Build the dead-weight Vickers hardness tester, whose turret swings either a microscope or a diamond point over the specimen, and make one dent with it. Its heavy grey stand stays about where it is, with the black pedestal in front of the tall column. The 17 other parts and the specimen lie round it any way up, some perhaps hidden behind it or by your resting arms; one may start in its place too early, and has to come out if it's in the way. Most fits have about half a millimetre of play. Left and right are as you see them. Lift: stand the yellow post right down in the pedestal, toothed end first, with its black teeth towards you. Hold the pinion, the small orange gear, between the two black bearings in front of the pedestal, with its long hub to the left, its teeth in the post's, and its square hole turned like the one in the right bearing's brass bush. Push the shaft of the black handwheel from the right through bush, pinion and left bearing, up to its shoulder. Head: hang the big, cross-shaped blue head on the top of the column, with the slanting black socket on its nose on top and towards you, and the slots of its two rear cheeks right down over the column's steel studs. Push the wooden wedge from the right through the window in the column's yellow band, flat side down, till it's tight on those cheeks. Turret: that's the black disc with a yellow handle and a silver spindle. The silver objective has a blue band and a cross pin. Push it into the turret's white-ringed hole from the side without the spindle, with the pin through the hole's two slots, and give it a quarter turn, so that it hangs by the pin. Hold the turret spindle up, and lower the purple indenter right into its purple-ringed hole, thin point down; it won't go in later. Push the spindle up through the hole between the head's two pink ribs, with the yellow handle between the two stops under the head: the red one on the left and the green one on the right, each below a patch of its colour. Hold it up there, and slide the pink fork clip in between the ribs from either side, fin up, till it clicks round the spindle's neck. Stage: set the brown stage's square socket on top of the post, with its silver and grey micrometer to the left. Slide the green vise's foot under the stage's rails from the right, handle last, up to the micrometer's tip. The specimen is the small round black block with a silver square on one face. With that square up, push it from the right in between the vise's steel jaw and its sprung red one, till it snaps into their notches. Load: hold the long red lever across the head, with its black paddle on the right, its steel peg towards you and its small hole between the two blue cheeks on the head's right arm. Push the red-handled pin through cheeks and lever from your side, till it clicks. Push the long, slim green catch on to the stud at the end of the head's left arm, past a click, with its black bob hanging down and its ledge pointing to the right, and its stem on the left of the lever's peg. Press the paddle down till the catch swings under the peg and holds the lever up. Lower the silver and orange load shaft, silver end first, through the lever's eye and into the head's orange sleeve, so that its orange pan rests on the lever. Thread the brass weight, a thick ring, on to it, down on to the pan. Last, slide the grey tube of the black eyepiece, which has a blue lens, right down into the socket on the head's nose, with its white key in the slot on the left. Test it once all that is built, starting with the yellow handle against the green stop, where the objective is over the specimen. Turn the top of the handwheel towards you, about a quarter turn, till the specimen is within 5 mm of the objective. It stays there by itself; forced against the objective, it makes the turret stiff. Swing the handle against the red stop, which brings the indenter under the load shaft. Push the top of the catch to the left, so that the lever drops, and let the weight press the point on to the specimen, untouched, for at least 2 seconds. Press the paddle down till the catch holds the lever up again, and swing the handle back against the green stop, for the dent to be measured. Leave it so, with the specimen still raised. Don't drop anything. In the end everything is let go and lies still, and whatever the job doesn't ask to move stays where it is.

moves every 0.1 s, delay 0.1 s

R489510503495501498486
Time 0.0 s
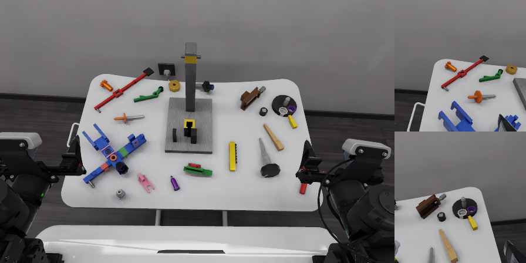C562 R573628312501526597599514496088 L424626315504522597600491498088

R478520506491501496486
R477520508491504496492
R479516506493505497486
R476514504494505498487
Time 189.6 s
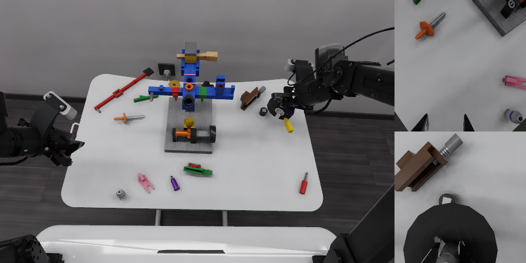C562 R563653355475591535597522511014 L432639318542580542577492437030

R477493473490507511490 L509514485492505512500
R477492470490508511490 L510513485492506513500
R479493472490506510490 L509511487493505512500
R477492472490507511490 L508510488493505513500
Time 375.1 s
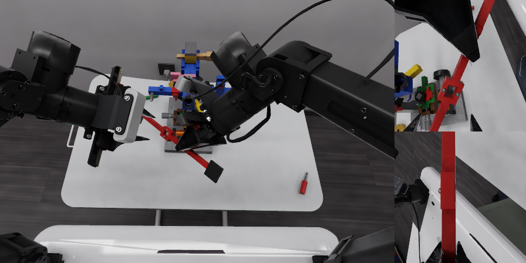C562 R492612300433571478564570533010 L478607309577564510482535408041

L499500499479487499500
L498500499479487499500
L498500499479487499500
L498500498479487500500
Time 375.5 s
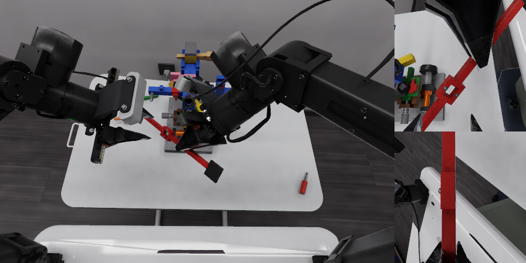C562 R492612300433571478564570533010 L478607310576565506498512401041

L499500498479487500500
L499500498479487499500
L499500498479487499500
L499499498479487499500
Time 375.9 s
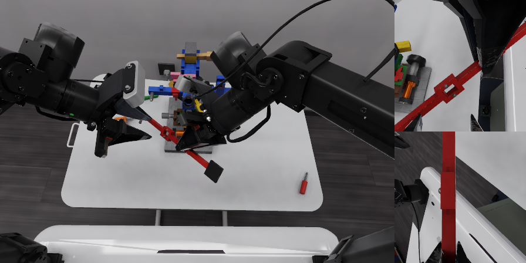C562 R492612300433571478564570533010 L478607310576565502515485402041

L499499498479487499500
L499500498479487499500
L499500498479487499500
L499499499480487500500
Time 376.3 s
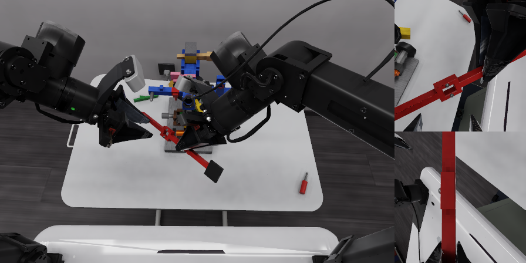C562 R492612300433571478564570533010 L478607310576564499528465411041

L499499499480487500500
L499499498480486499500
L499500498479486499500
L499500498479487499500
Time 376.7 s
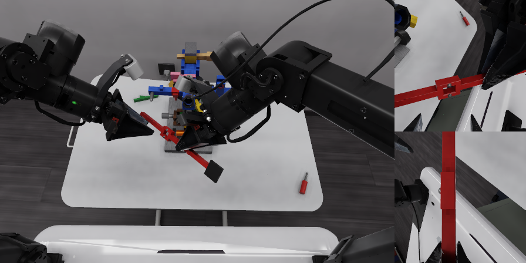C562 R492612300433571478564570533010 L478606310577563497541446427041

L499500498479487499500
L499500499479487499496
L499499499480487499500
L500500499480487499500
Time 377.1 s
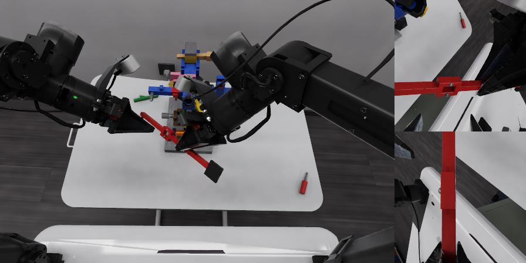C562 R492612300433571478564570533010 L477607310579561494552429453038

L500500498479487499500
L500501499479486499500
L499501499479486499500
L499500500480487499500
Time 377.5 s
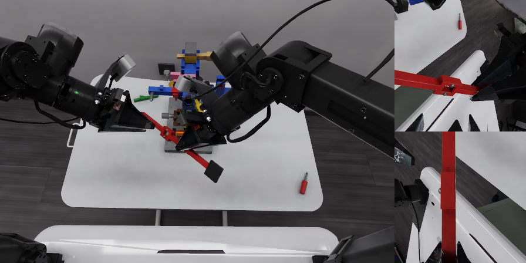C562 R492612300433571478564570533010 L477607310581559493556420480038

L500500500480487499500
L500501500480487498500
L500502500479487498500
L500501500480487498500
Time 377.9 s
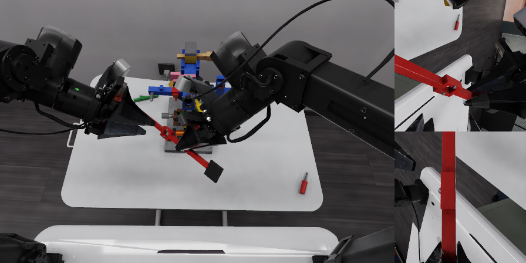C562 R492612300433571478564570533010 L477607310583555492556417509038

L501501500480487498500
L500501501480487498500
L500500501480488498500
L500501501480488498500
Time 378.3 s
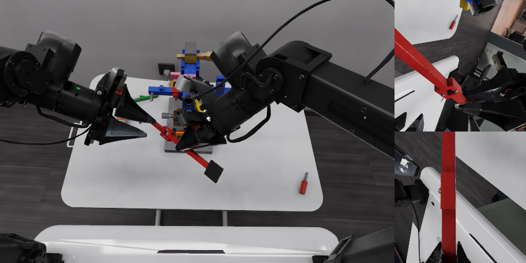C562 R492612300433571478564570533010 L478608310585552493550422536038

L501502500479488498500
L503504500481489498500
L505503500483490498500
L505502500487492498500
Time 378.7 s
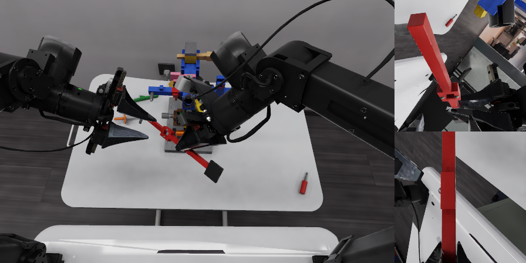C562 R492612300433571478564570533010 L479609310587548493542432560038

L503500500493496499500
L501500500497498500500
hold
hold
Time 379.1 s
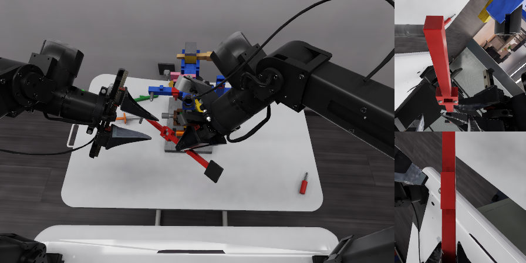C562 R492612300433571478564570533010 L479609311588547494539435565038

hold
hold
L506504498499500499500
L511506498
L512506500
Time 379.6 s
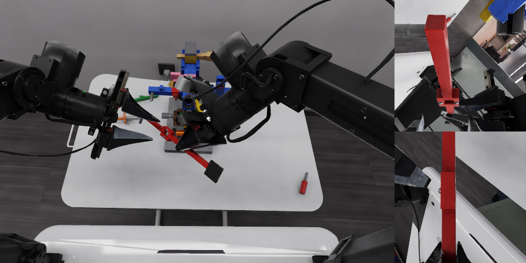C562 R492612300433571478564570533010 L481611309588546493539436566038

L510505502501500499500
L506505502
L506505502
L506505502
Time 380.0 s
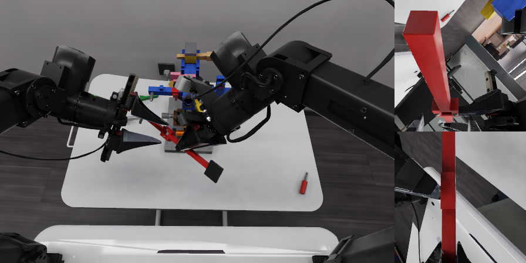C562 R492612300433571478564570533010 L485612309589545493538434565038

L506506502
L505506503
L504505503
L503504503
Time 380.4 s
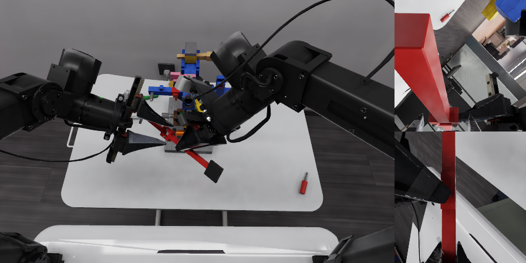C562 R492612300433571478564570533010 L487613309589545492538434565038

L501503502
L500503502
L500503502
L500502502
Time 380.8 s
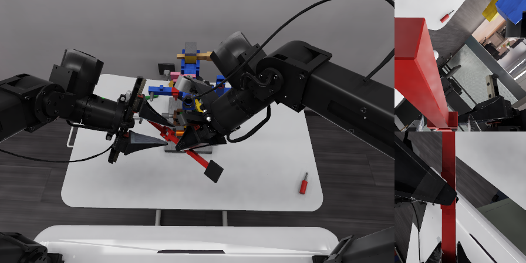C562 R492612300433571478564570533010 L487613309589545493538434565038

L500502502
L499502502500499501462
L500501501500500501462
L500501501500500500476
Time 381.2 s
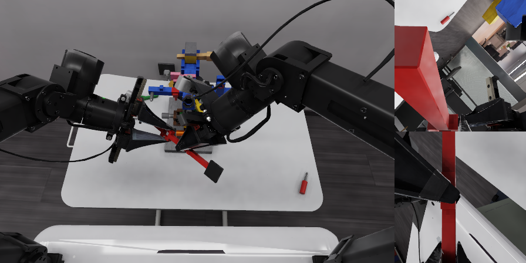C562 R492612300434571478564570533010 L487613310589546493539435565021

L500501501500500500480
L500500500500500500480
L499500500500500500480
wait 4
R500500499500500501522
R500500499500499501522
R500500500500500501517
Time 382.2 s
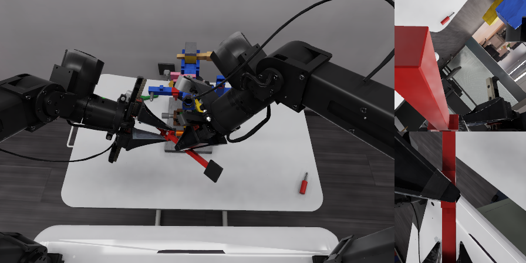C562 R492612300433571478564570533028 L487614310589546493539435565021

hold
hold
hold
hold
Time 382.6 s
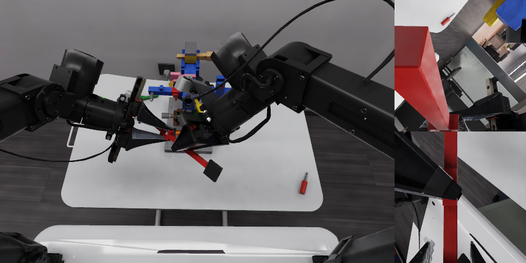C562 R492612300433571478563570533030 L487614310589546493539435565021

R504496501
R507493502
R513486503
R517482504
R520480504
R520481503
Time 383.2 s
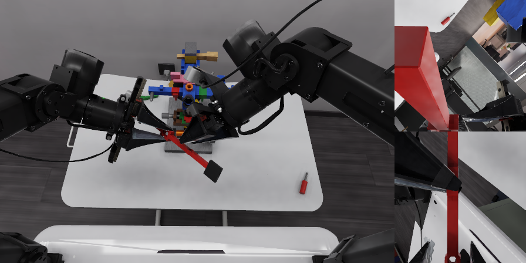C562 R497607302432571479563570533030 L487614310589546493539435565021

R527494502500502495500
R534507502500507491500
R533513503501508490500
R532520504501509489500
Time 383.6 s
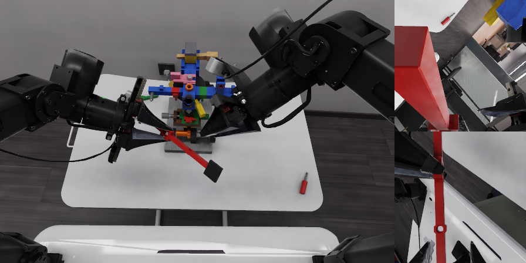C562 R508605304436575484570566528030 L487614310589546493539435565021

R531525503502510489500
R530526503502511489500
R529525504502511489500
R530527503502512489500
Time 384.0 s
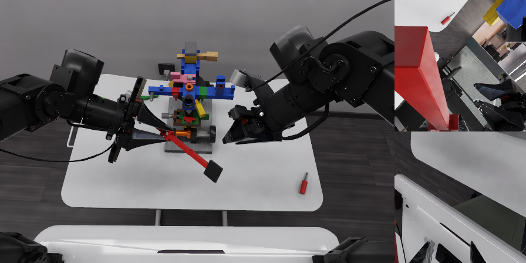C562 R519613304444583492580556521030 L487614310589546493539435565021

R531528503502512489500
R531527503503511490500
R531527503503511490500
R531528501503511489500
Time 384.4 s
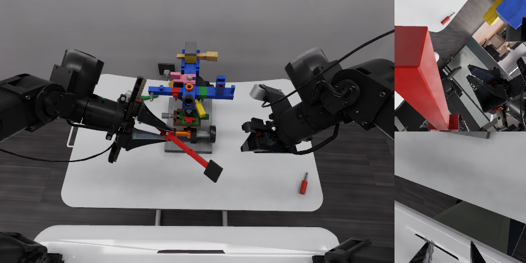C562 R530623304454589502588546511030 L487614310589546493539435565021

R520518502502508492500
R521518502502508492500
R526523501502510492500
R532528499502511489500
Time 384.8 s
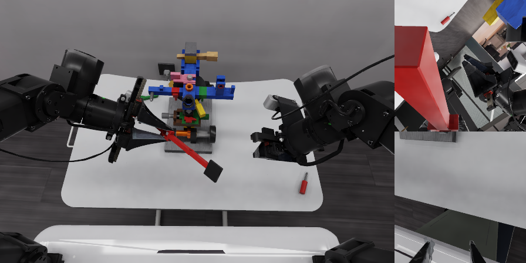C562 R538631303462592508593538502030 L487614310589546493539435565021

R522519501502508492500
R522518501502508492500
R527522500502510491500
R533527498501511489500
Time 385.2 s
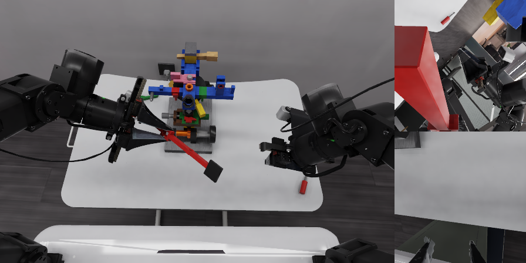C562 R547639302472595513595529493030 L487614310589546493539435565021

R523518500501508492500
R522518500502508492500
R526522499502509491500
R533527497502511489500
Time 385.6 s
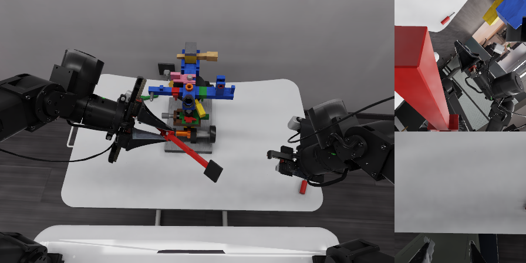C562 R554645302481597517596522485030 L487614310589546493539435565021

R523517499502508492500
R523516499502508492500
R527520498502510491500
R531524496501511489500
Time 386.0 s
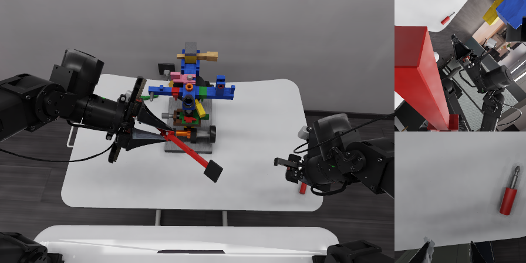C562 R564654300493598520596513474030 L487614310589546493539435565021

R522515499501508492500
R517513500502506493500
R515514500501505494500
R515515499500505494500
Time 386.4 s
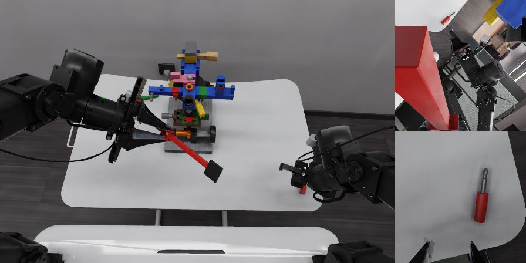C562 R570660299501598522594506467030 L487614310589546493539435565021

R513512501501505495500
R512510500501504495500
R511508500500504496500
R510507500500503496500
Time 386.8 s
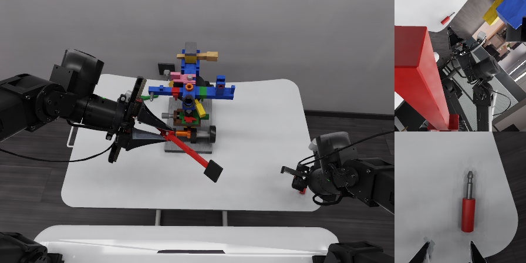C562 R573664299505597523593504463030 L487614310589546493539435565021

R509507499500503496500
R509507498500503496500
R509507499500503496500
R508504499500502496500
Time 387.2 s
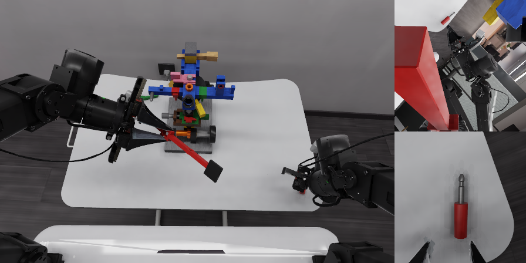C562 R574666299507597523592502461030 L487614310589546493539435565021

R506502499500502497500
R505501499
R504501499
R504501499
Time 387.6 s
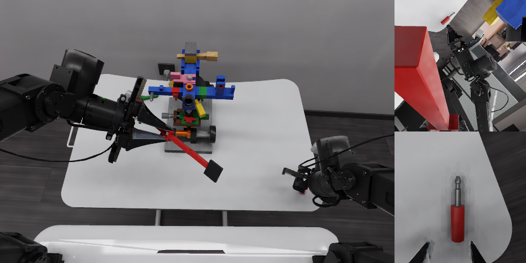C562 R575666299508597524592502461030 L487614310589546493539435565021

R504501498
R503501499
R502501499
hold
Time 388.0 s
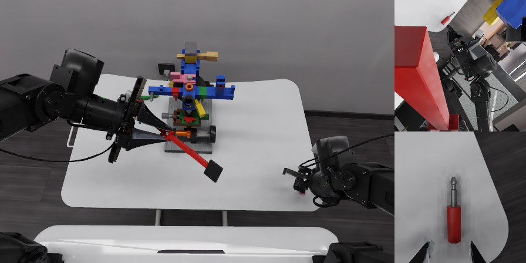C562 R576667299510597523591500460030 L487614310589546493539435565021

hold
hold
R502510503
R503521505
R503521507
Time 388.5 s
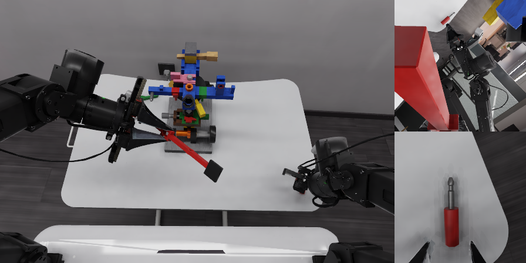C562 R576669299511597522591499459030 L487614310589546493539435565021

R501515508
R500508507
R500504503
R499502502
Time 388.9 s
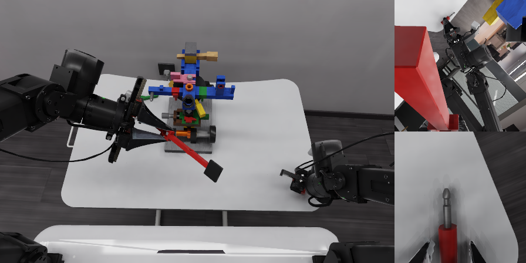C562 R577675301511597523591499458030 L487614310589546493539435565021

hold
hold
hold
hold
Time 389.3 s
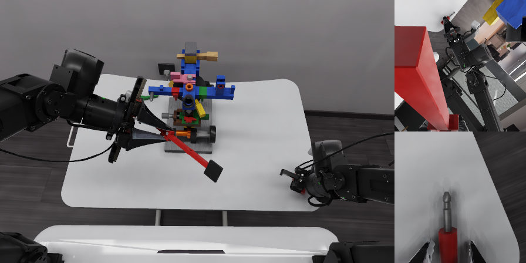C562 R577675301511597523591500458030 L487614310589546493539435565021

R499500500499499500469
R499500500499499500469
R500500500500500500482
R500500499500500500487
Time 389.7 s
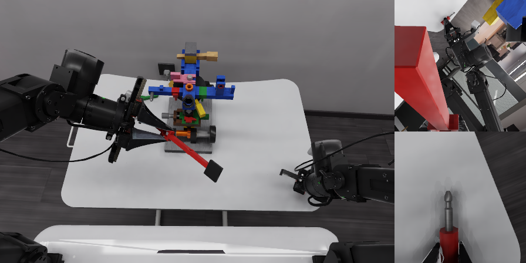C562 R577675301511597523591500459013 L487614310589546493539435565021

R500500500500500500487
R500500500500500500487
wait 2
R500488500
R500477499
R500471498
R500472495
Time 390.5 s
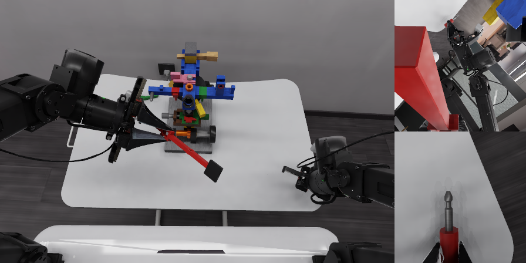C562 R577668302511596525591500459013 L487614310589546493539435565021

R500484495
R500494496
R500500498
hold
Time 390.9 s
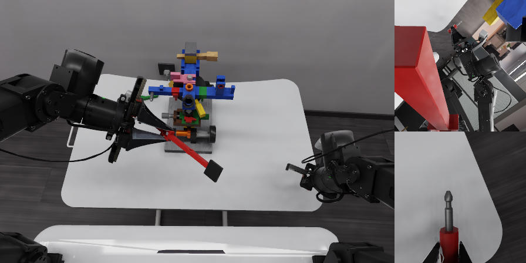C562 R577664300511597523591500459013 L487614310589546493539435565021

hold
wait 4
L500498505496495505490
L500496510492490509490
L500496517489485512490
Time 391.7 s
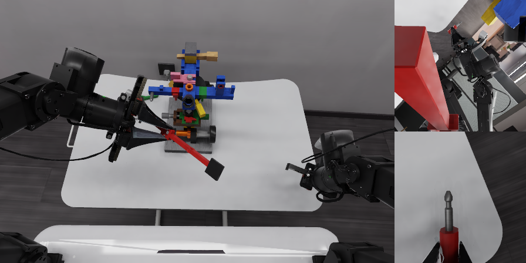C562 R577664301511597523591500459013 L487613311588547494539437567021

L500498521488483513490
R488491504500496503490 L502499523489485511490
R477482507499493505490 L503499523490486509490
R469477509499492507490 L503499522491487509490
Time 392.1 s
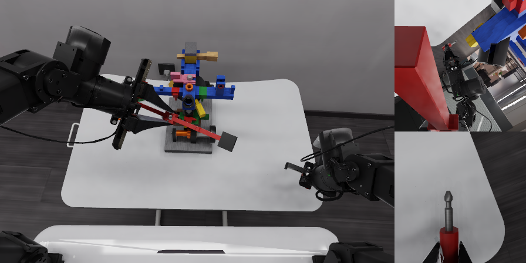C562 R573661303508597524593502464013 L489610319581559503532451581021

R480486503498495505490 L501501515494491506490
R481485501499496505490 L502500516494491506490
R476481503499495505490 L505499521493490507490
R470475506500493506490 L506496527493488508490
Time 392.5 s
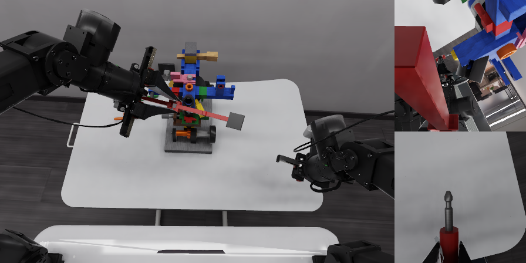C562 R566655305501597523595506470013 L491609325577563506527458587021

R481485502499496504490 L502500517495491506490
R482485501499497504490 L502500515495491506490
R477480503500496504490 L505497519494489506490
R470474507501495506490 L507495524494487507490
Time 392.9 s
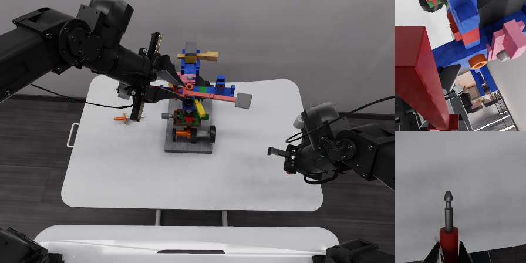C562 R558647307495597524597511477013 L493607332572568510520465591021

R481485503500498504490 L502499515495491506490
R482485502500498504490 L501500512495491506490
R477481503500497504490 L502499514494489507490
R470474507502496505490 L504497517494487508490
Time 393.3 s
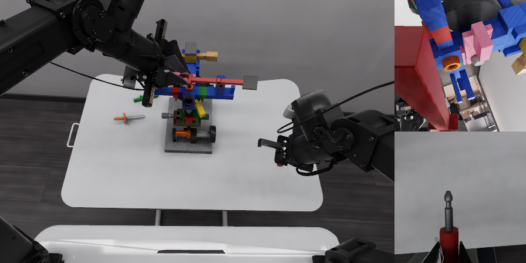C562 R548639310488596525597516483013 L496604339566573514511472595021

R481484504501498504490 L501500511496490506490
R481485503500498504490 L498508506497493505490
R477482504500498504490 L497514505497494504490
R470475507502497506490 L499517506498493504490
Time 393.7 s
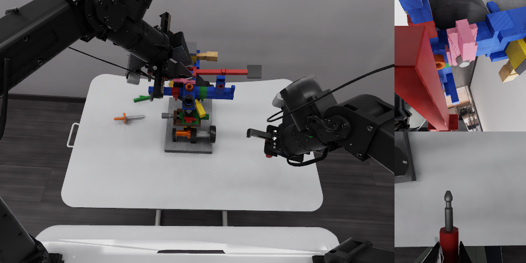C562 R540632312483595526597521487013 L498605342562577516504477597021

R481484504501498504490 L499512505499495503490
R480485503500498504490 L498505504500497502490
R475482504500498505490 L497502503
R468476507502497507490 L497502503
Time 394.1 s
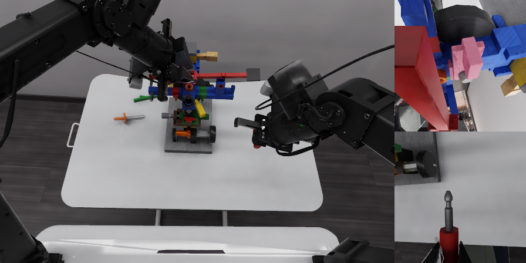C562 R531625314477593528596526491013 L498608342560578517502478598021

R480485504501499505490 L497502503
R480486505500499504490 L497501503
R477485507500498505490 L498501502
R474483509501497506490 L498501501
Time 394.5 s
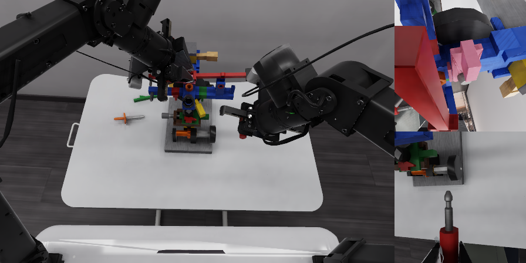C562 R522619317471591528595531494013 L497608343559579517501478597021

R478485507501498505490
R487491503500499503490
R492494505
R494496508499500502490
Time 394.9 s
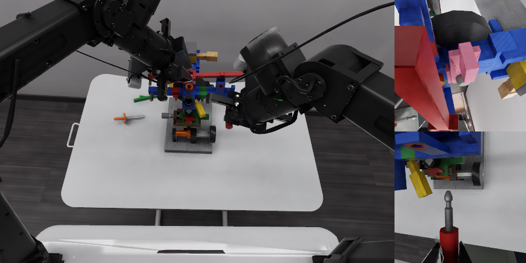C562 R517615319468590528594535496013 L497608343559579518501478597021

R493496510
R493496509500499503490
R494495507
R495495507
